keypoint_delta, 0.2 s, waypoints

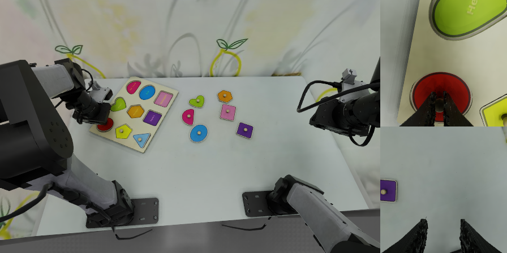R 363 395 231, 11 93 35, 95 0 -32, 33. L -292 554 312, 1 99 12, 99 0 -11, 10. Camera 578, 3 88 47, 100 -4 0

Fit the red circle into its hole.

R500500500495500502504500499 L500500500490500501510500499
